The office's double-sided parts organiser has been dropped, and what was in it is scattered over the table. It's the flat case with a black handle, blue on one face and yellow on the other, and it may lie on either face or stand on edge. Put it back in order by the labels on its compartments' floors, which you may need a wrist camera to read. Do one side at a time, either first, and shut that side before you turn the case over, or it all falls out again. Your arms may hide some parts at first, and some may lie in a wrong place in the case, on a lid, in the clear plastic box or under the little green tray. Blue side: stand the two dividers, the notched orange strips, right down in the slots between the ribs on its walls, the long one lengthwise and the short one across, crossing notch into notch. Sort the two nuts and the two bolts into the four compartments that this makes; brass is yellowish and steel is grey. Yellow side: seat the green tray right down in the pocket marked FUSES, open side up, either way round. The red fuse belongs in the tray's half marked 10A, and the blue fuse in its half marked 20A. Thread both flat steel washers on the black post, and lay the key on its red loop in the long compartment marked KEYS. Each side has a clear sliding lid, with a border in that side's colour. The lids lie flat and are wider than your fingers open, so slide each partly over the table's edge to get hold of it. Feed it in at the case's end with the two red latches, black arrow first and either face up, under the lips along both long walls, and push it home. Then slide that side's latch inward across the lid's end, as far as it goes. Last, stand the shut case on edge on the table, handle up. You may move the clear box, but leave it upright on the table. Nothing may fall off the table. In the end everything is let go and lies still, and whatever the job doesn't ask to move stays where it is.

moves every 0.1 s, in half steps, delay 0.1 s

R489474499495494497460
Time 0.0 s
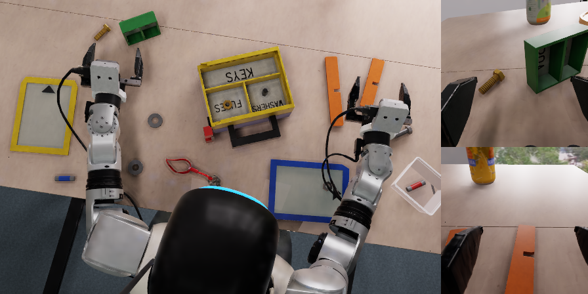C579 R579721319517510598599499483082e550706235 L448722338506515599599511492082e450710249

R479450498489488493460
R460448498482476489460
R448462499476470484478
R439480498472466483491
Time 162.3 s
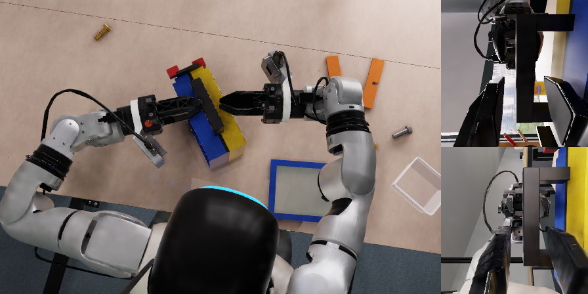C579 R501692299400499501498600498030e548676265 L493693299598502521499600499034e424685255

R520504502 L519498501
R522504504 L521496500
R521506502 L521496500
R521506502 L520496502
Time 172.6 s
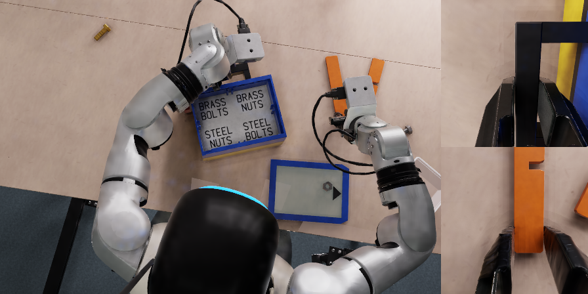C579 R563733304494589546599501513025e570678245 L503728325522598503521498402016e472678289

hold
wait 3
R496474499505494494490 L500500500500500500516
R489450499510488491490 L500500500500500500516
R473442502517478487490 L500500500500500500513
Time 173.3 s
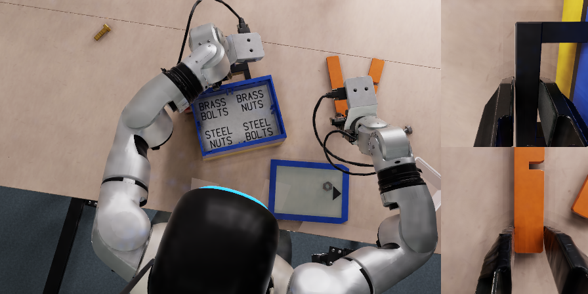C579 R563732304495589546599498514025e570678244 L503728325522598503522498402023e472678289

R461446508524472484490 L501504498
R459456508528468481490 L496476495
R462464505529468479490 L490448495
R462466507530468476490 L490426488498506499500
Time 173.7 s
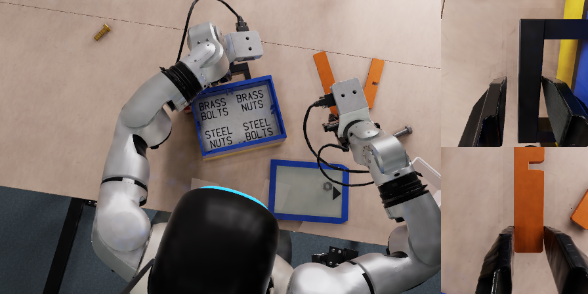C579 R558724303495583555595487528025e573675241 L502726326521598504523499403030e471677290

R462468507530468476490 L495424485494510495500
R462470507528468477490 L501428477492514494500
R464470507528470477490 L506428473491516490500
R462472505528470477490 L511430467487520491500
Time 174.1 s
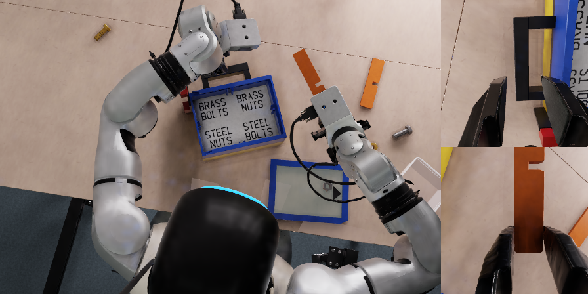C579 R552720304494574566586469542025e574675238 L501712325524597502518497402030e466670291

R461472503529468479490 L513430467483520493500
R461472503531468478490 L515432466480522498500e510436499
R461472503531468478490 L514434464477522501500e519426494
R457472503529466479490 L515446452472516496500
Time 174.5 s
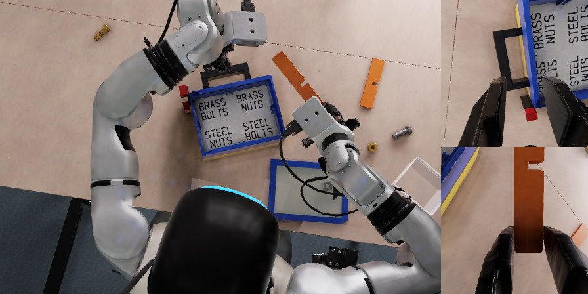C579 R547716304490564576572452550025e575674236 L504698320526596492505491401030e466661292

R459472504528468477490 L520460442468508491500
R459474502528468477490 L525478430468498478500
R457472503529466479490 L528486427472488469500
R457468503531466478490 L521494446482490474500
